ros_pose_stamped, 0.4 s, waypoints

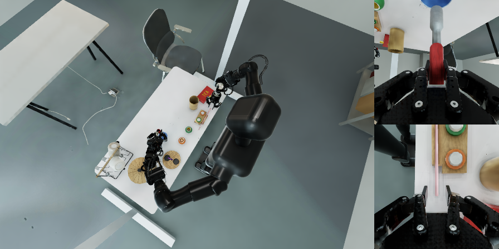R 253 -307 73, -1 34 -94, 100 4 0, 36. L 456 133 259, 40 -72 -57, 87 49 0, 26. Camera 147 261 1297, 16 -25 -95, -85 -53 0
right_pose: {position: {x: 0.2533, y: -0.3068, z: 0.0733}, orientation: {x: -0.684, y: -0.709, z: -0.119, w: 0.124}}
right_gripper: {position: 0.0362}
left_pose: {position: {x: 0.4562, y: 0.1332, z: 0.2590}, orientation: {x: 0.448, y: 0.764, z: -0.234, w: 0.401}}
left_gripper: {position: 0.0263}

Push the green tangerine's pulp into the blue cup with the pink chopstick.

right_pose: {position: {x: 0.2535, y: -0.2901, z: 0.0276}, orientation: {x: -0.684, y: -0.709, z: -0.119, w: 0.124}}
right_gripper: {position: 0.0351}
left_pose: {position: {x: 0.4560, y: 0.1332, z: 0.2588}, orientation: {x: 0.448, y: 0.764, z: -0.234, w: 0.401}}
left_gripper: {position: 0.0059}
